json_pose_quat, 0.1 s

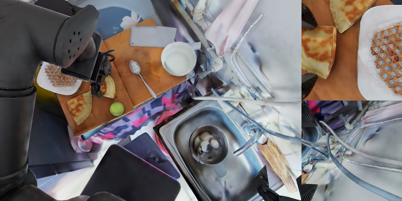R 374 -342 199, 78 21 -59, 27 -96 1, 103. L 339 318 49, -4 -1 -100, 97 25 -4, 85. Camera 215 28 966, 17 10 -98, 52 -86 0
{"right": {"position": [0.374, -0.342, 0.199], "rotation": [0.058, -0.884, -0.123, -0.448], "gripper": 0.103}, "left": {"position": [0.339, 0.318, 0.049], "rotation": [0.015, -0.613, -0.790, 0.016], "gripper": 0.085}}

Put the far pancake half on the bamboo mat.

{"left": {"position": [0.336, 0.350, 0.074], "rotation": [0.013, -0.649, -0.761, 0.012], "gripper": 0.079}}
